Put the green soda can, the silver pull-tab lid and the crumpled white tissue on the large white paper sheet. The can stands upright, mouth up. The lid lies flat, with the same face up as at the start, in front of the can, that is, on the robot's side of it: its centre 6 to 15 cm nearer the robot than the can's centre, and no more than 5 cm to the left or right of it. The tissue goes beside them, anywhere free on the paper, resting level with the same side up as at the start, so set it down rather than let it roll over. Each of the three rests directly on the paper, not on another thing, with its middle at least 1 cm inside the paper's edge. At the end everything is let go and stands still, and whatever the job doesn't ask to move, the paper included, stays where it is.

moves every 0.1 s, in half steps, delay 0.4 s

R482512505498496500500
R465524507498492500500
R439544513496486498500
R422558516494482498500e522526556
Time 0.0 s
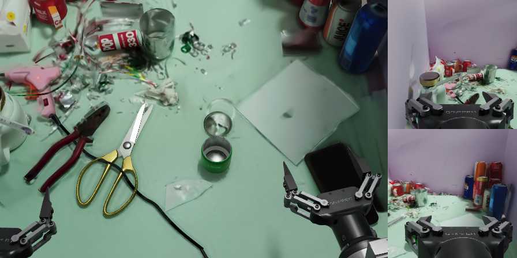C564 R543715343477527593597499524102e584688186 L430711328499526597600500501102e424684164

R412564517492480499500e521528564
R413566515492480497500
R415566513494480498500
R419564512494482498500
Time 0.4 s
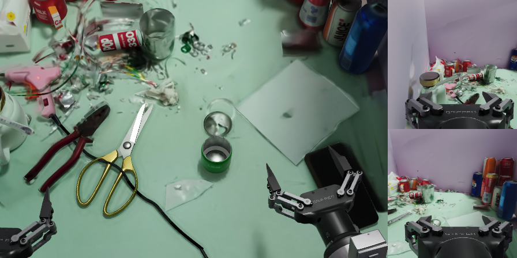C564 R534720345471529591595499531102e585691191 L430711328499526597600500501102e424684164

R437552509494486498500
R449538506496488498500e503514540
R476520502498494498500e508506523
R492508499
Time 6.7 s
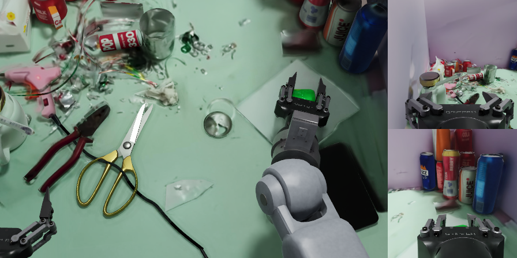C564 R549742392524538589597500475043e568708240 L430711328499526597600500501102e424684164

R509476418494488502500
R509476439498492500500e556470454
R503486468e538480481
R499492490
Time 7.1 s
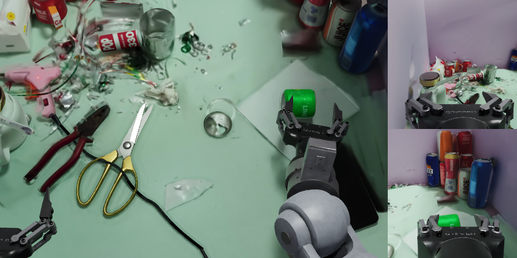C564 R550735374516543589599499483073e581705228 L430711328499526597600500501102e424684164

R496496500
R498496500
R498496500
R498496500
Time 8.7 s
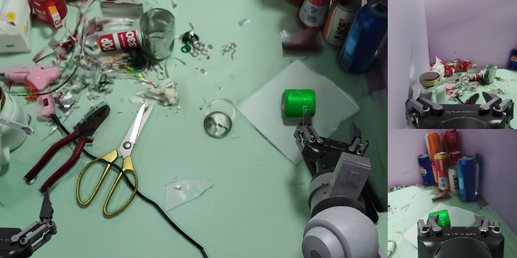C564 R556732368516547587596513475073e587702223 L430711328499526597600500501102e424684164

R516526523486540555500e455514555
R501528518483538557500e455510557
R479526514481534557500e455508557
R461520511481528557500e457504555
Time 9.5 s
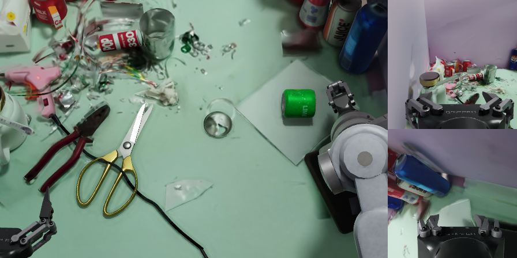C564 R562740376513576564540555426073e571707242 L430711328499526597600500501102e424684164

R456492502490506529500e480498526
R474494502493504517500e489498517
R490498501497502508500e495498508
hold
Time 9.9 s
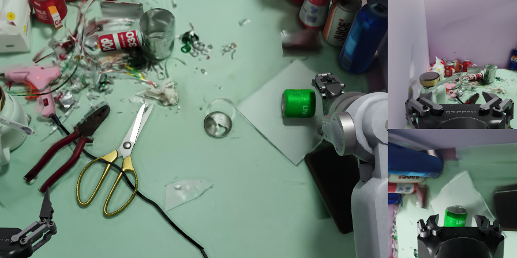C564 R549741377491584553512554417073e565707251 L430711328499526597600500501102e424684164

hold
hold
hold
hold
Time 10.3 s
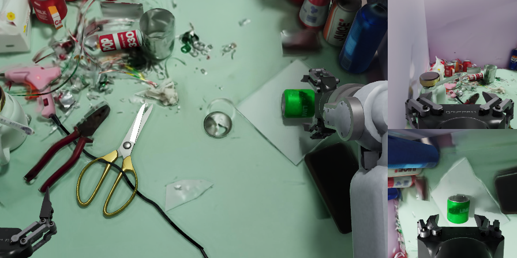C564 R545739377483585550505552415073e562707254 L430711328499526597600500501102e424684164

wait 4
R501522510494502500500e493496517
R500560528484504499500e478490544
R495568532482504499500e474488552
R495538518490502499500e486492529
R498510506
hold
hold
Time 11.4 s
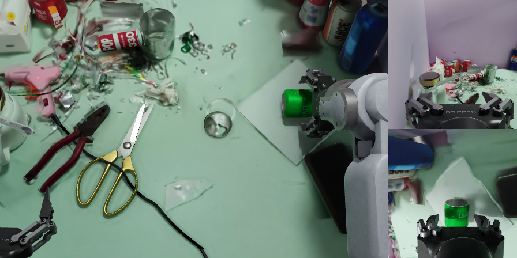C564 R544747380484588545503546411073e560706258 L430711328499526597600500501102e424684164

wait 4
R500500500500500500469
R500500500500500500469
R500500500500500500478
R500500500500500500490
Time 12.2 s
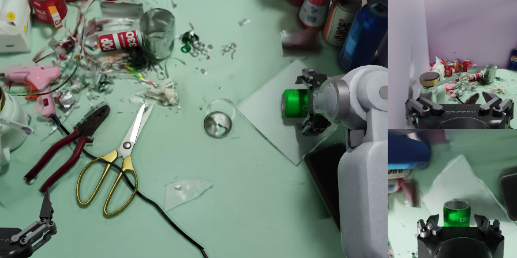C564 R544750382485589543503544410074e559705261 L430711328499526597600500501102e424684164

R500500500500500500490
R500500500500500500490
R496488502502498496490
R492476503503498492490
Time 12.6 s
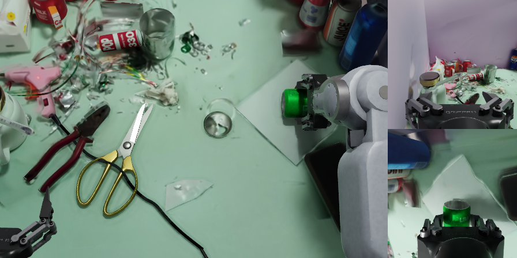C564 R544750382485589543503544410054e559705262 L430711328499526597600500501102e424684164

R479468508506494480490e535492515
R467468513508490471490e544488522
R463476515509486461490
R459478515509486459490
R455484514510486455490e517482539
R459488515512486453490e520478546
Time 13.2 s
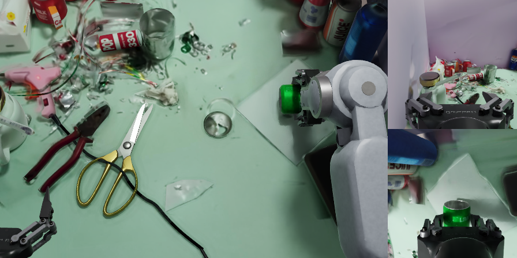C564 R542746383493589544509545411054e561705263 L430711328499526597600500501102e424684164

R477492516512484447490
R483496515512486445490
R493502513510488447490
R503504510510488447490e496486528
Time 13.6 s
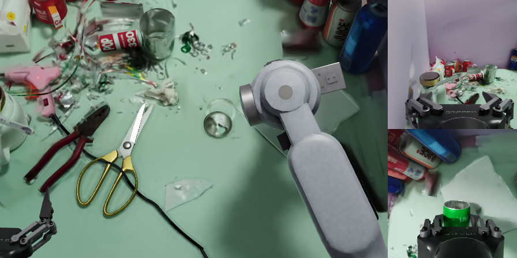C564 R535742386517584552531545416054e564702269 L430711328499526597600500501102e424684164

R525504510512490447490e504488520
R537506511512492445490
R550512508510494447490
R554512508508494450490
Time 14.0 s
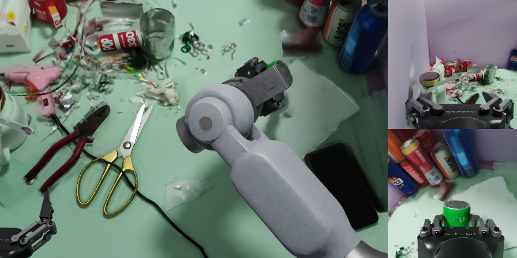C564 R533740390542567562554536424054e563699275 L430711328499526597600500501102e424684164

R558512507508496454490
R558512507507496458490e501506490
R552514504507496464490e497508486
R548520498504500470490
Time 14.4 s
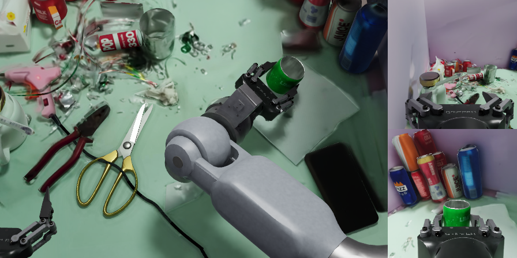C564 R542741393560537571571517431054e564698278 L430711328499526597600500501102e424684164

R526514498501500482490
R508508499498500494490
hold
hold
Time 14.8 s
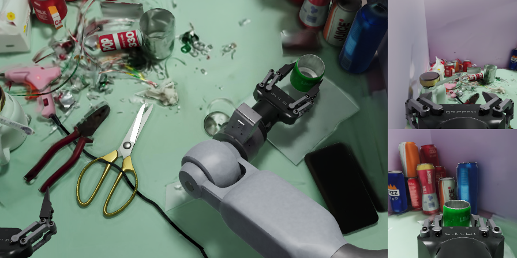C564 R552741395565518574575503434054e565698277 L430711328499526597600500501102e424684164

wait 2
R498512500
R498526500
R502528498
R504522498
R502512498e489506491
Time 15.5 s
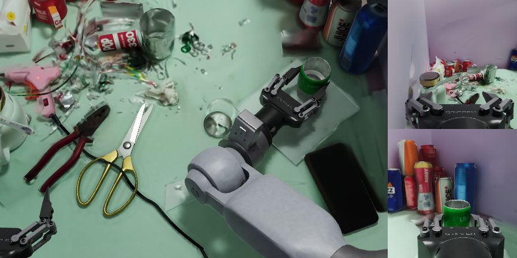C564 R554743394565515574575499434054e564698277 L430711328499526597600500501102e424684164

R500506498e491506491
R502506496
R504504498
R504502498
